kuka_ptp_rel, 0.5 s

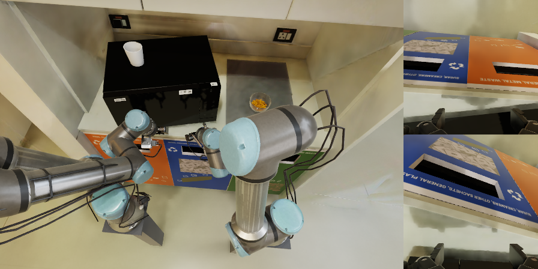R joints 116 -70 141 -198 -93 4, 409 31 51, 57 23 -79, -37 93 0, 88. L joints 45 -112 154 -148 -72 -47, 366 244 92, 41 3 -91, -9 100 0, 88. Camera -187 -8 991, 53 2 -85, 8 -100 3

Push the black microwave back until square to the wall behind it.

L: PTP_REL {A1 -0.10, A2 -0.01, A3 0.00, A4 -0.02, A5 0.07, A6 -0.01}
